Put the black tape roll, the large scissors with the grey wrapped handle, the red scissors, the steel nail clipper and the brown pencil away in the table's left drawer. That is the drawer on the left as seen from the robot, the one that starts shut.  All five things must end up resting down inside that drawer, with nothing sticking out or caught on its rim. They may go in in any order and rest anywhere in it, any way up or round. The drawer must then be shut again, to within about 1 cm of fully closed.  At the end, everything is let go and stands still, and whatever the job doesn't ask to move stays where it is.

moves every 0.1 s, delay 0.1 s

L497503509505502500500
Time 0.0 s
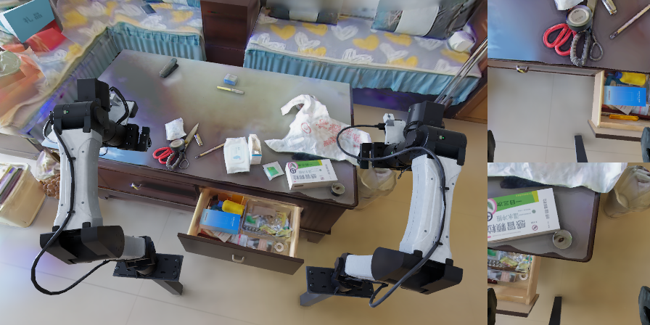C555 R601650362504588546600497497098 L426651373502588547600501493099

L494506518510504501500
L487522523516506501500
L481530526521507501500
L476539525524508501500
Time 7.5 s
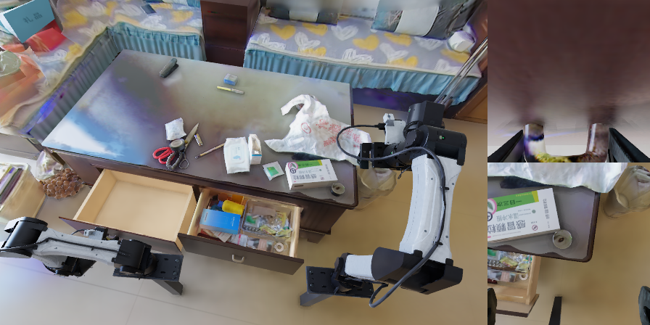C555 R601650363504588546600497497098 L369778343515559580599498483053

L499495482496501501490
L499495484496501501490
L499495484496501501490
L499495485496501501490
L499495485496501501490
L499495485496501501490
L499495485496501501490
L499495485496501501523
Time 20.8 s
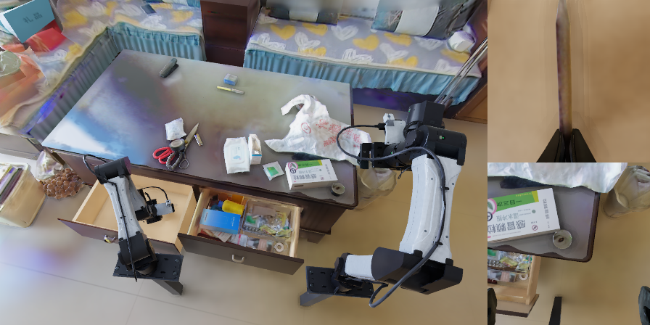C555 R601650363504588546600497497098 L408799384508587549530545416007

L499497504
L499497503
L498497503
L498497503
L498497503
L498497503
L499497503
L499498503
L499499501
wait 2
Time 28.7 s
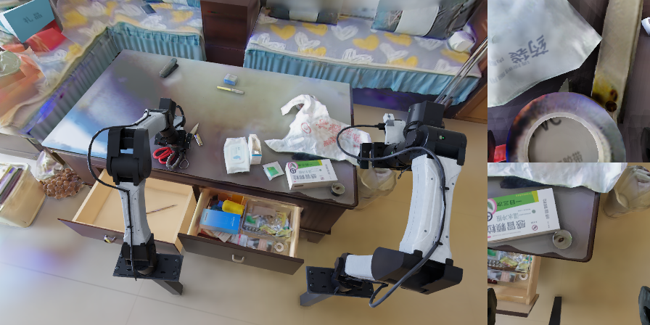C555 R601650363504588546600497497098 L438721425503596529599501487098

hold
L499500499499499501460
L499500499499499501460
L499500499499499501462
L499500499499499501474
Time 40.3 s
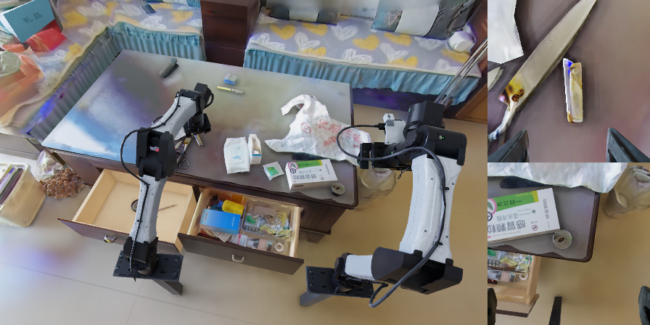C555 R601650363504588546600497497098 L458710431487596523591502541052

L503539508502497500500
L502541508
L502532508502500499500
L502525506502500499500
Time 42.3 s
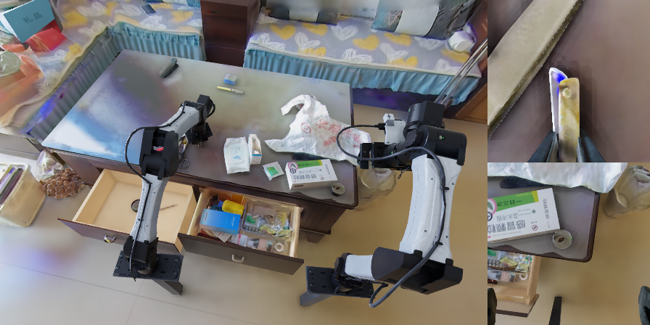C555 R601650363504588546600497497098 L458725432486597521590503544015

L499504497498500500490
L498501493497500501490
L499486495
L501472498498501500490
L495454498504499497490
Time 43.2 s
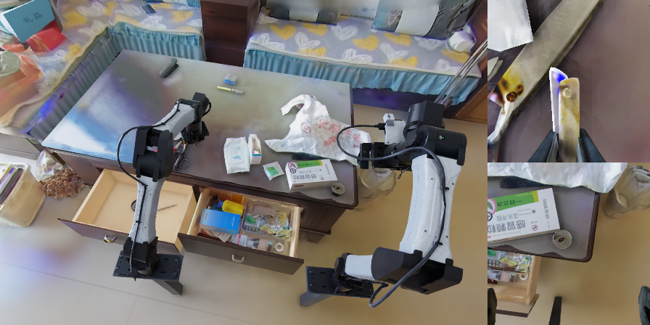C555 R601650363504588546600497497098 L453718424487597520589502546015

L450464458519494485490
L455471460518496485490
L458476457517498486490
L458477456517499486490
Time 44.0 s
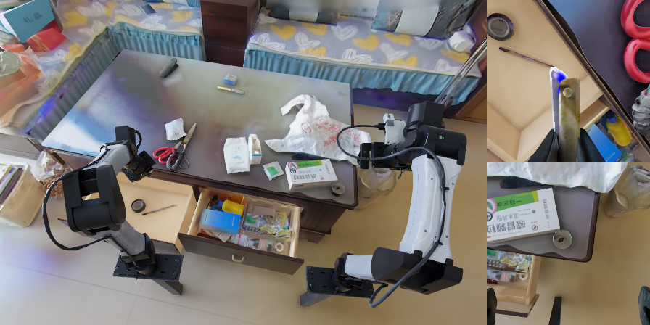C555 R601650363504588546600497497098 L411713380502595532570476568015

L459480457520503491490
L452490465522501494490
L448502472522498498490
L463524497519500502490
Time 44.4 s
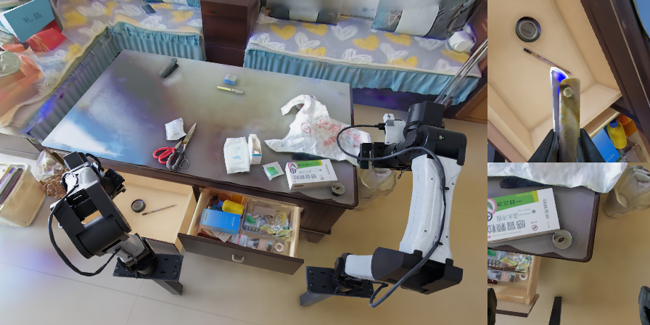C555 R601650363504588546600497497098 L394713365504591542558463573015

L475541522516502505490
L492551541514505506490
L496551548515504507490
L497549551515503507490
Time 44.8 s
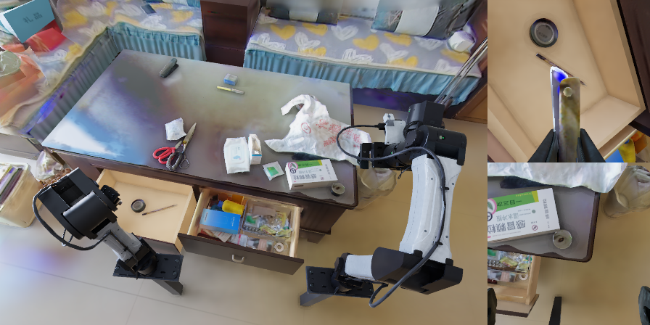C555 R601650363504588546600497497098 L388732363506589545554459574015

L495549550514502506490
L496549548512501506490
L497550547511500505490
L495547550511500505490
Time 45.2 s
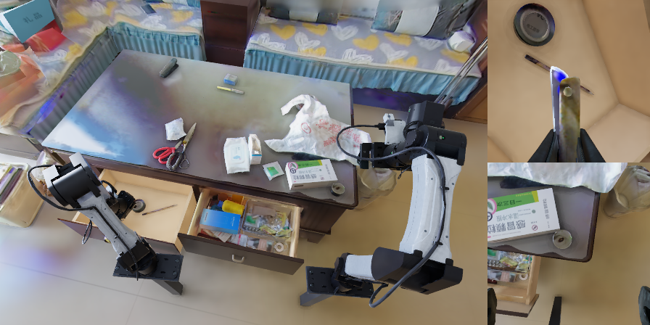C555 R601650363504588546600497497098 L394757370510589544554458573015

L492544554511500506490
L492542555511500506490
L496544553509500504490
L499544549508500503490
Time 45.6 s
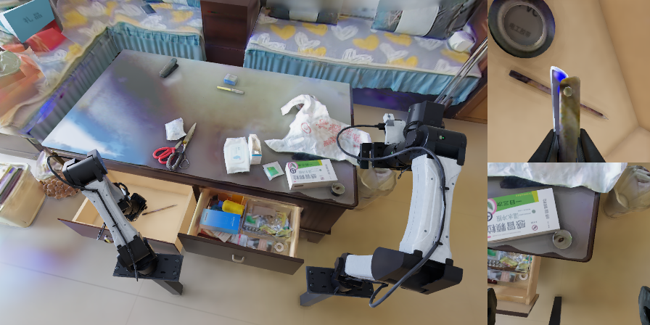C555 R601650363504588546600497497098 L396780381509589544555458573015

L501543545507501502490
L501532538507501502490
L501522532506501501490
L499510526506502501490
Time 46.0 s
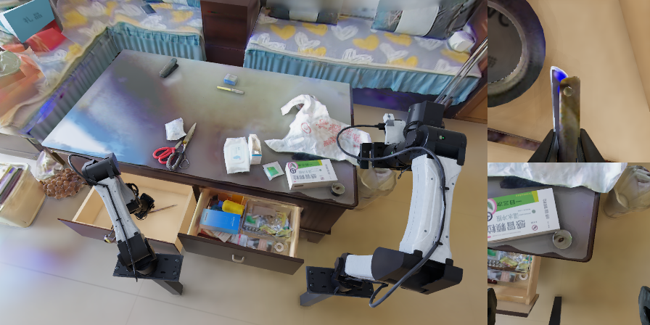C555 R601650363504588546600497497098 L397795388509589544555458572015

L499504523506502501490
L500498518506502501490
L501495515505502501490
L501493514505502501490
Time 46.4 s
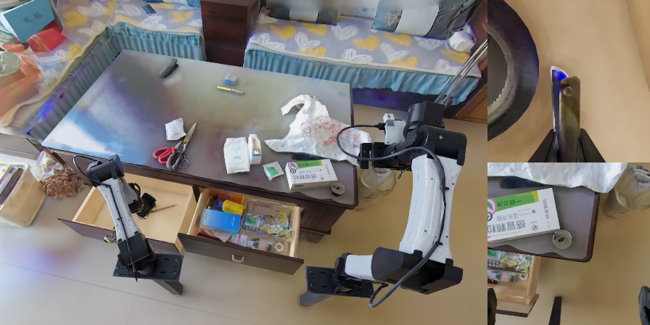C555 R601650363504588546600497497098 L397799391509589545555458572015

L500492514506502501490
L500492514506503501490
L500492514506503501490
L501493512505503501490
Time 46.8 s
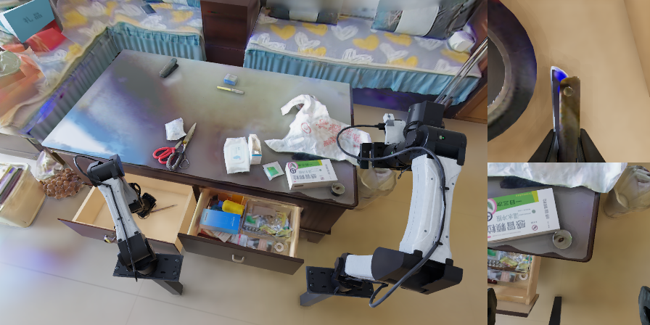C555 R601650363504588546600497497098 L397799392508589546555458572015

L501494511504502500490
L501495508503502500490
L500496506
L501497503
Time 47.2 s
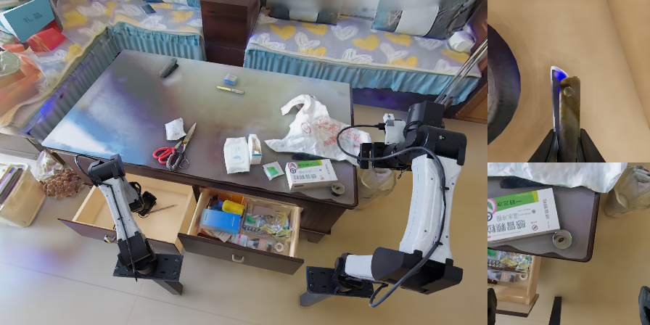C555 R601650363504588546600497497098 L397798394507587548556457570015

L501497502
L500498502
L499498502
L499498501
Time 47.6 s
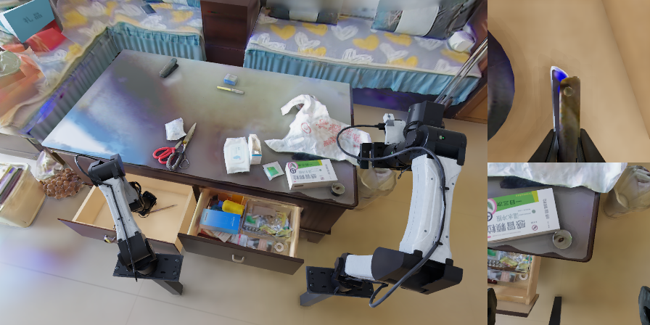C555 R601650363504588546600497497098 L397798394509587549556455570015

L499498501
L499498501
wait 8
L499499500500500500517
L499499501500500500517
L499499500500500500514
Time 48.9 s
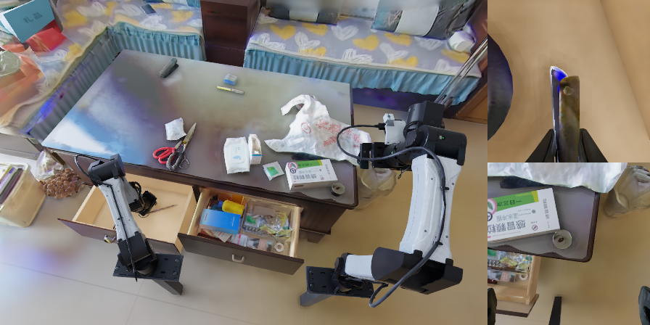C555 R601650363504588546600497497098 L397798394509587549557456569024

hold
hold
hold
L500497497
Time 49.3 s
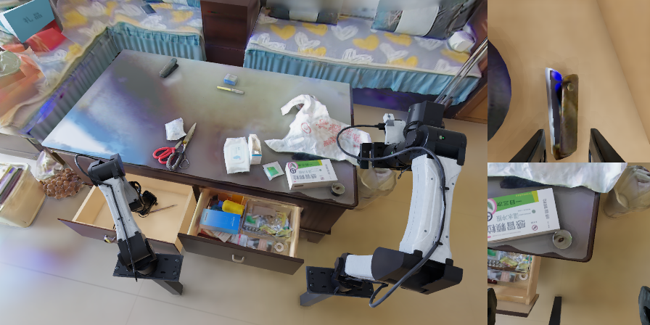C555 R601650363504588546600497497098 L397798395508587549557455569030

L500493494
L500479484499501499500
L502467473498502498500
L501453463497502498500
L499445457496501497500
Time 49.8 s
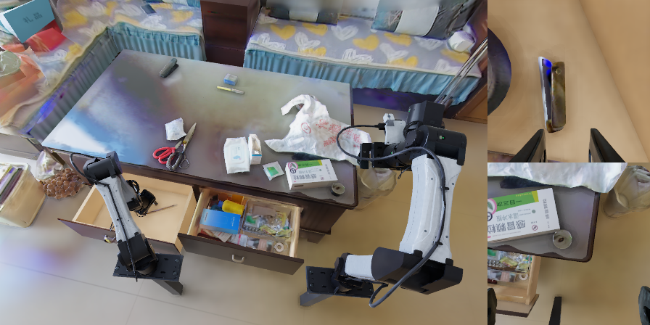C555 R601650363504588546600497497098 L397789392509586549558455568030

L501442453495501496500
L504443450494501495500
L509444448492502493500
L513445445490502491500
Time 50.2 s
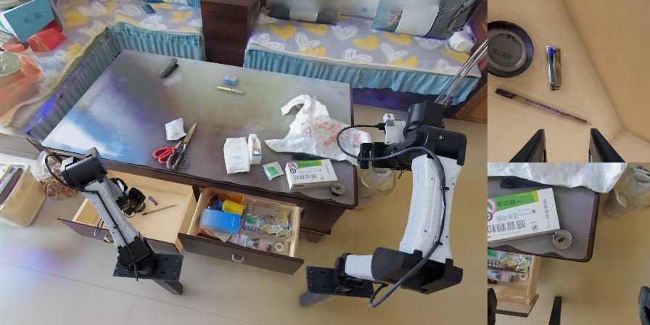C555 R601650363504588546600497497098 L394766382508586550558455568030

L516443446490502490500
L519442445490502489500
L521441445490502488500
L522442445489502487500
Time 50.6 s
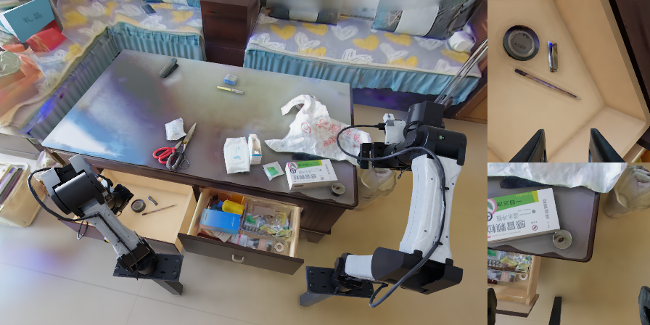C555 R601650363504588546600497497098 L391741372507586551559455567030

L520441451490500489500
L515438460491499491500
L520447489490508499500
L527459513488516506500
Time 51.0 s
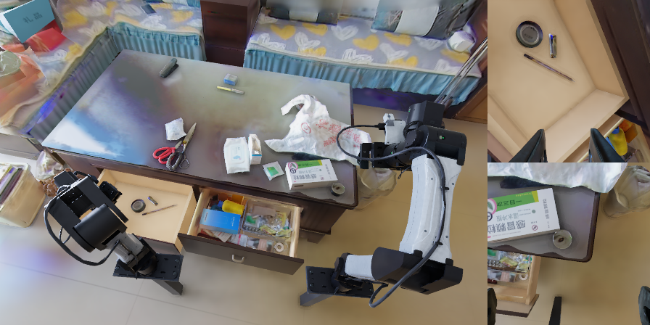C555 R601650363504588546600497497098 L391717362507586550558456568030

L543483535484523508500
L549499544482524510500
L548510545481523511500
L545516544479522512500
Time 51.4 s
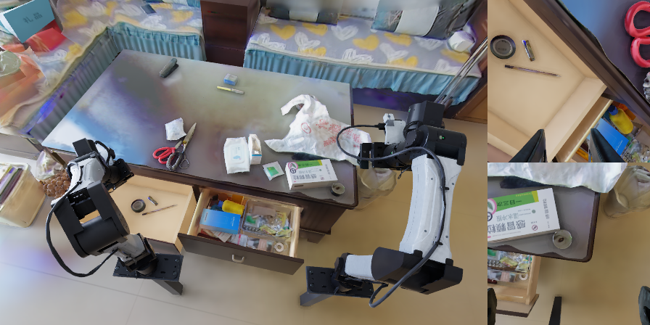C555 R601650363504588546600497497098 L406706377511590543582468548030

L543516543479522513500
L542514543479522514500
L541514541479523515505
L540515538478525516505
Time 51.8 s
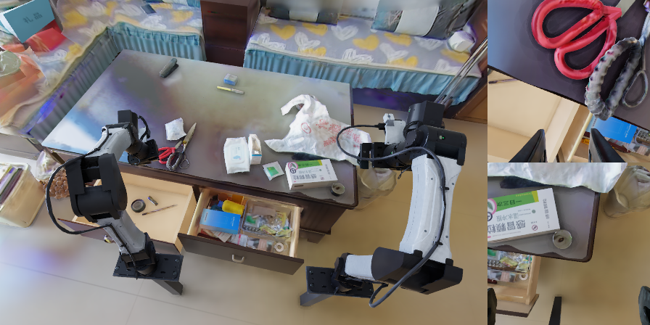C555 R601650363504588546600497497098 L424706397511595528595482523032

L538516538479525516500
L537517537480524516500
L528518530485518513500
L519519523489512510500
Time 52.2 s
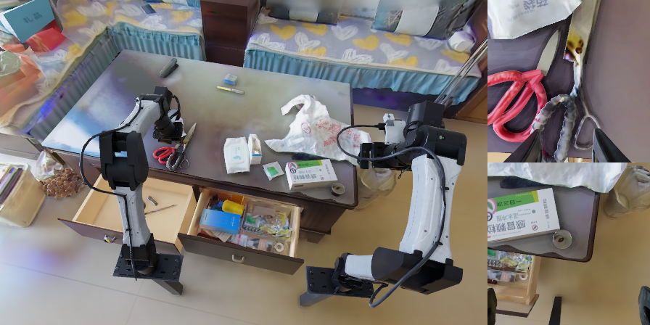C555 R601650363504588546600497497098 L442705418507598518600494497035

L504520504489505508500
L495521495490501507500
L492522488490500507500
L492523489490500506500
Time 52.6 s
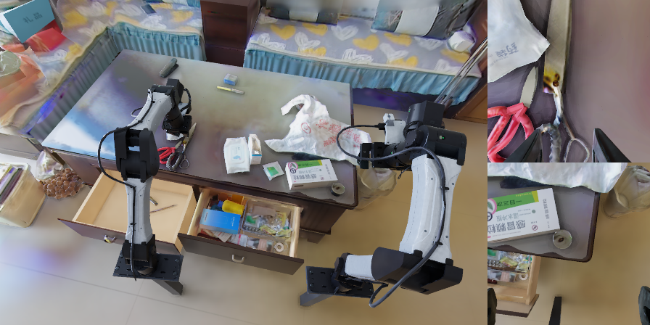C555 R601650363504588546600497497098 L446704424505598517599497489035

L493523491491500506500
L493522491491500506500
L495519493493499505500
L497512496496500503500
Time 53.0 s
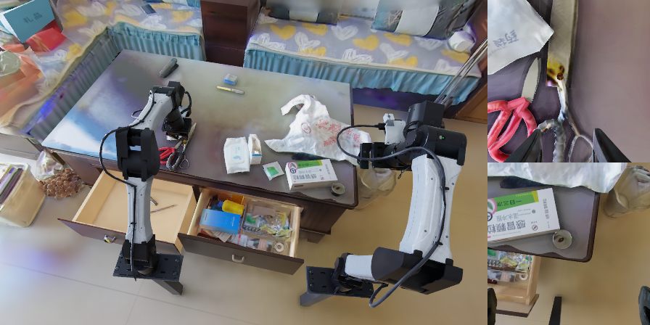C555 R601650363504588546600497497098 L445708422502599511599499489035

L499503499
hold
hold
hold
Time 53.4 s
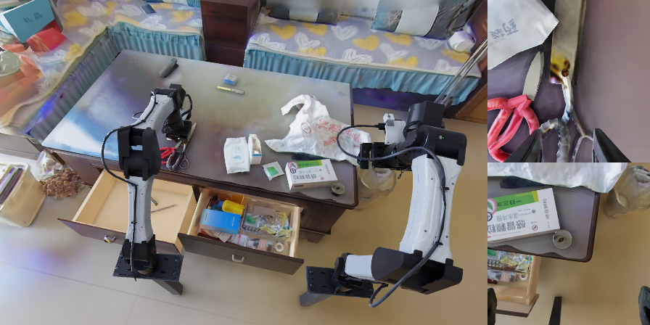C555 R601650363504588546600497497098 L444710421499600509599501489035

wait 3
L501504504502500499500
L501508507503500499500
L501520508503500499500
L500532507503500499500
L500540506
L500540507501500500500
L500533509
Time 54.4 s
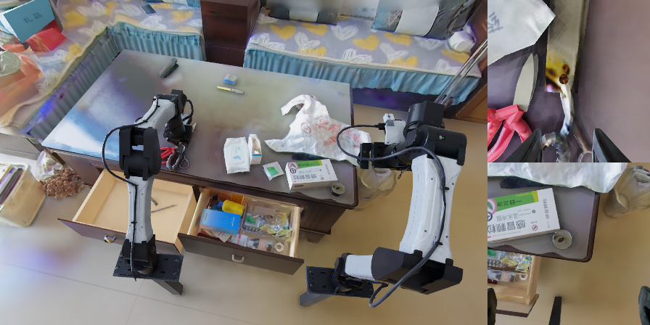C555 R601650363504588546600497497098 L444717421499600508599502489035

L500528506
L500522502501500499500
L499517500
L500512502
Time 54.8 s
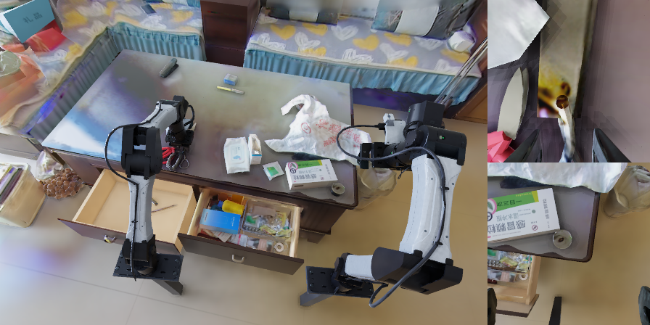C555 R601650363504588546600497497098 L444724422499600507599502489035

L499511501
L500509501
L500509501
L499509500
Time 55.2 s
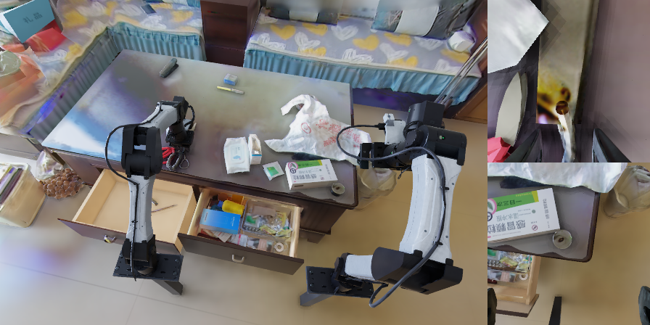C555 R601650363504588546600497497098 L444725422499600508599502489035

L499509500
L499507500
L500507499
L500507500500500500466
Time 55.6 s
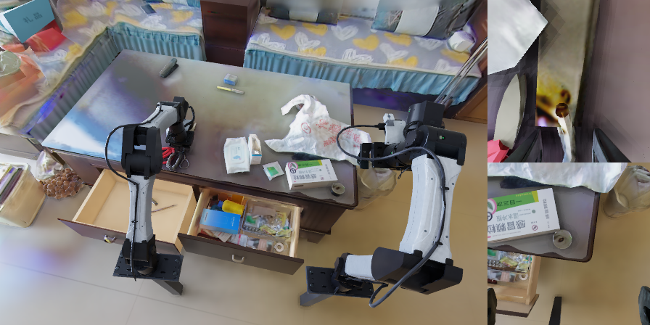C555 R601650363504588546600497497098 L444725422499600508599502489035

L500507500500500500466
L499507499499499500483
L499506499499499500484
L499507498499499500484
L501505497
L502503494497499500490
L505495491496499500490
L507486488494499501490
L508469490495499501490
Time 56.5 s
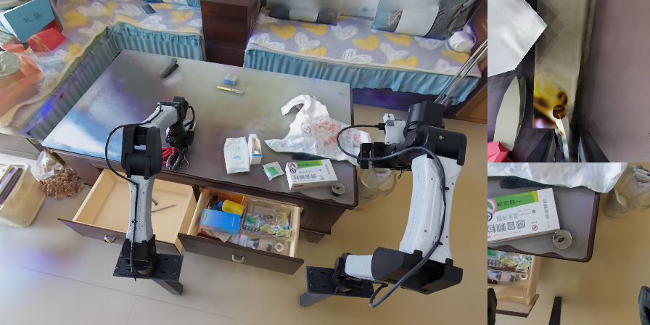C555 R601650363504588546600497497098 L444725422500600509599501489018

L507451491495499500490
L504449499500498500490
L501455504503498500490
L500472498
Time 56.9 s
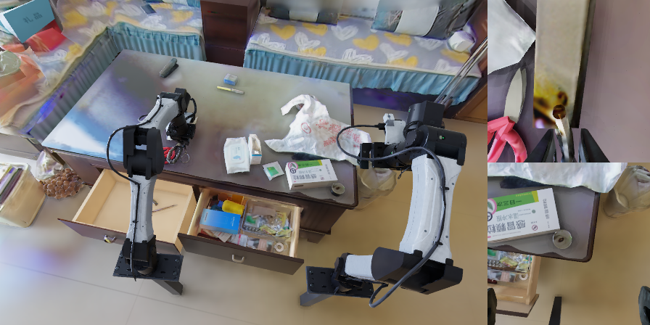C555 R601650363504588546600497497098 L447715423500600509599501487018

L499480495
L500484496
L500485497
L500484498
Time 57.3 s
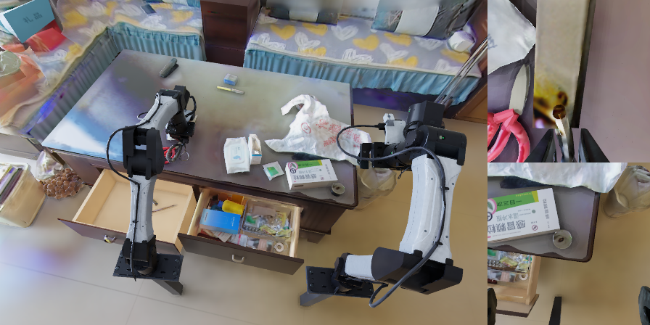C555 R601650363504588546600497497098 L447713423500600508599501487018

L500484499
L500486499
L500490499
L500494498
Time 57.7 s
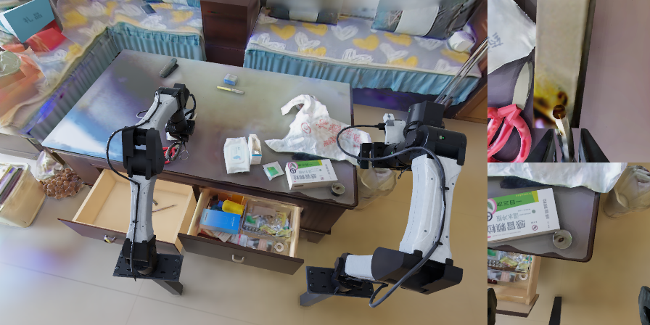C555 R601650363504588546600497497098 L447711423500600508599501488018

L500494500
L500494501
L500494502
L500494502
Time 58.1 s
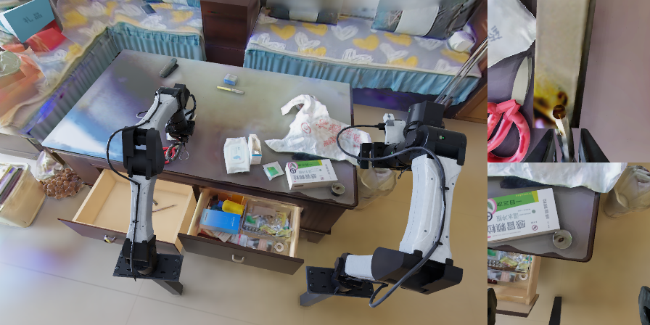C555 R601650363504588546600497497098 L447711422499600507599502489018

L500495502
L500495501
L500496501
L500496501
L500496501
L500496501
L500497501
L500498501
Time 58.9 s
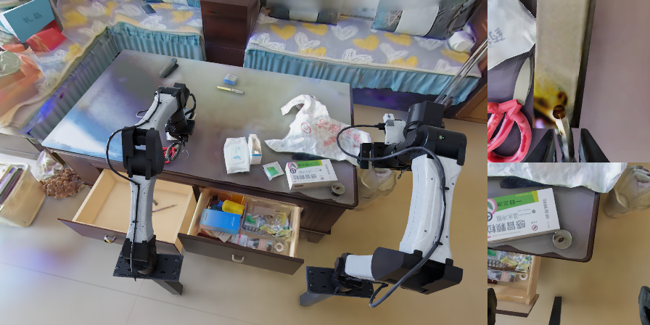C555 R601650363504588546600497497098 L447710422499600508599502489018

hold
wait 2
L496500500502492499490
L493499499505484498490
L482500486506472497490
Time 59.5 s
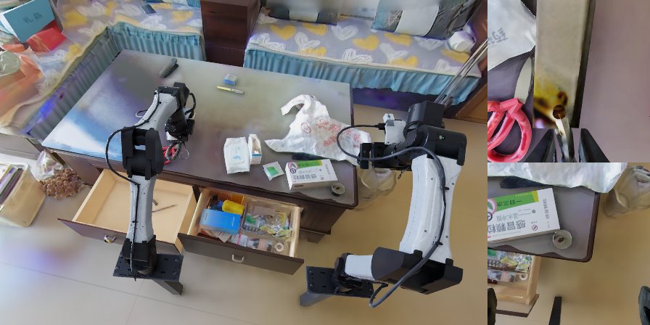C555 R601650363504588546600497497098 L447708422499600509600501494018

L472503475506462496490
L464505467505455496490
L456506465505451496490
L455508464506450497490
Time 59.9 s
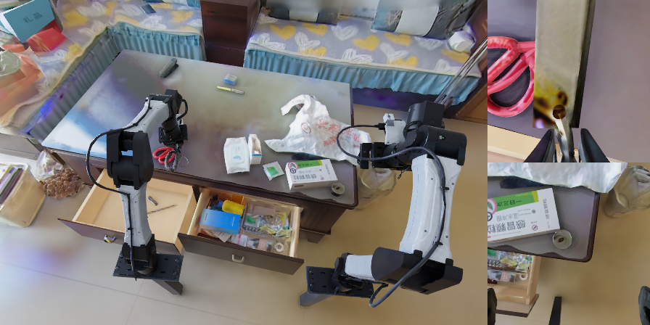C555 R601650363504588546600497497098 L440707410498599510597499524018

L457509461505451497490
L459510460505451497490
L459510460504451497490
L458510459504451497490
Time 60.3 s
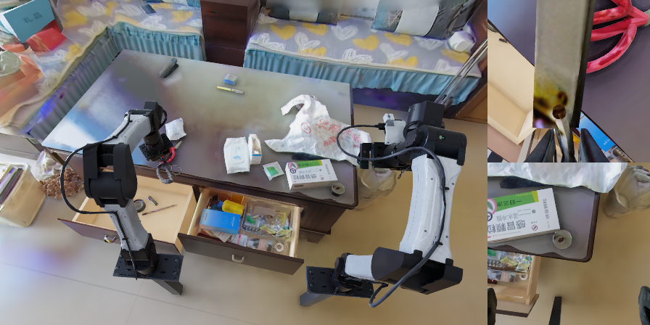C555 R601650363504588546600497497098 L428706394495599511575496566018

L458511457503452497490
L459511456503452497490
L459512456503452497490
L461514461504453498490
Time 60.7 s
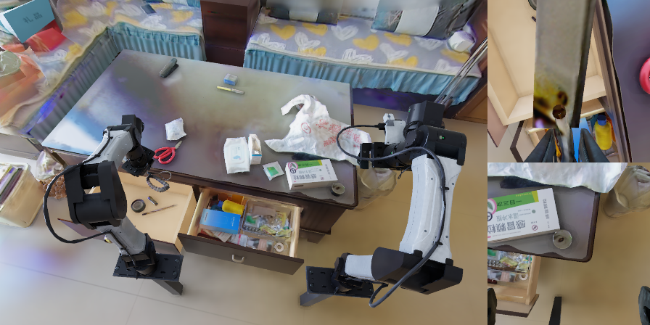C555 R601650363504588546600497497098 L415706379492599512537492593018

L462517466505455498490
L464531477507463499490
L465542486508470500490
L474561499507482502490
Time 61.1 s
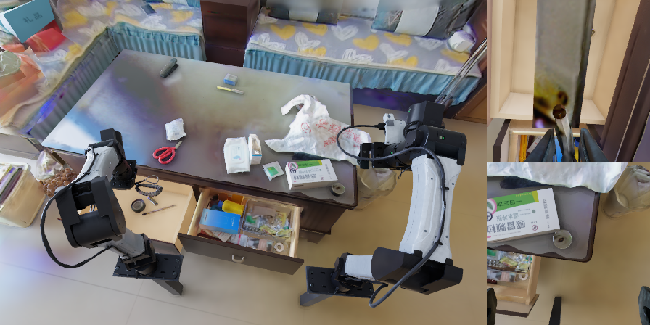C555 R601650363504588546600497497098 L404710367489598513496486599018

L481573511507491503490
L488583518506496503490
L491589518505497502490
L493587517505497502490
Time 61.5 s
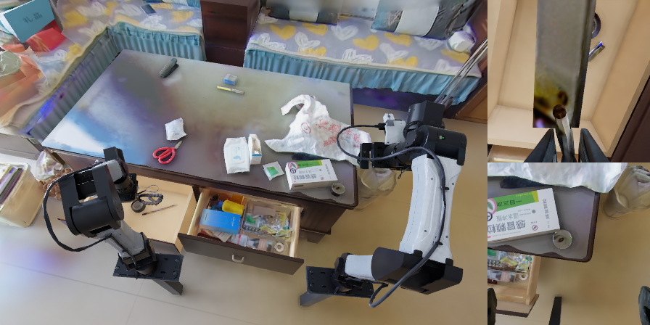C555 R601650363504588546600497497098 L401730366487598514486484598018

L493585516505497502490
L496584513504498502490
L500583509503498502490
L502581506502499501490
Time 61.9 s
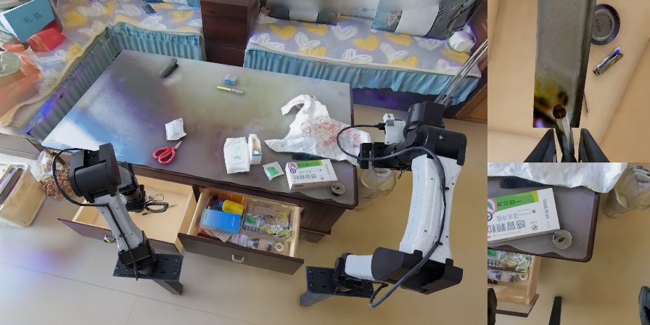C555 R601650363504588546600497497098 L400760369488599512484486598018

L502579506502499501490
L500577508502499502490
L501576506501499501490
L504564499
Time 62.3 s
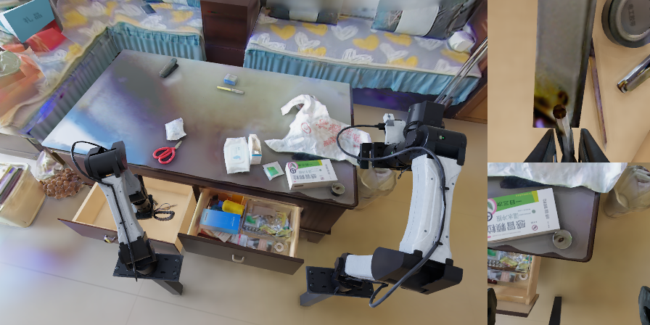C555 R601650363504588546600497497098 L401780371489599511484487598018

L505552491498499500490
L506537486497499500490
L506530484496499500490
L506523481496499500490
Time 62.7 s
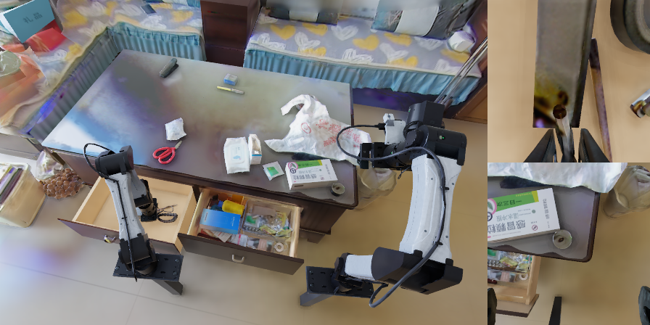C555 R601650363504588546600497497098 L401793374488599512484486598018

L506519478496499499490
L506517477495499499490
L507517476495499499490
L507517476495499499490
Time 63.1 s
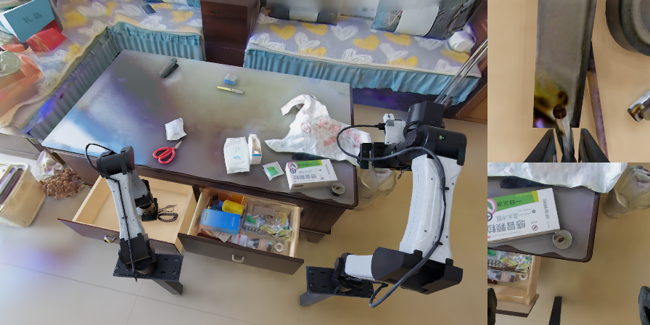C555 R601650363504588546600497497098 L401794375488598513485485598018

L507517476495499499490
L506514477495499499490
L505509483496499499490
L502503490
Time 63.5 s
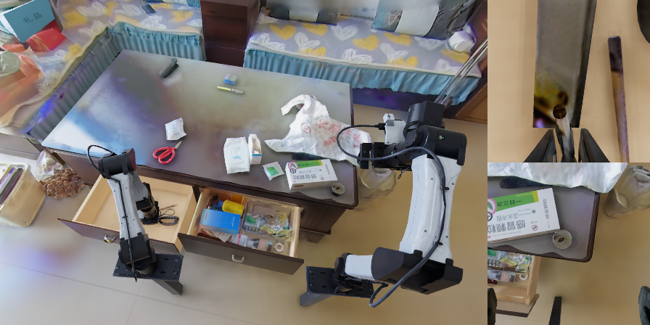C555 R601650363504588546600497497098 L402798371489599510484488598018

L501501495
L501501496
L501501496
L500501497
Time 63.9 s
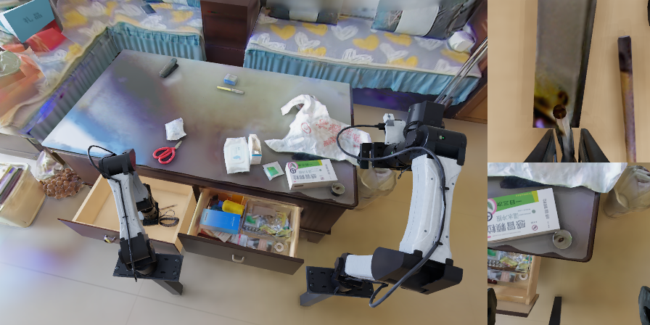C555 R601650363504588546600497497098 L402798370488599510484488598018

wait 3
L500500499499500500516
L500500499500500500516
L500500500500500500513
hold
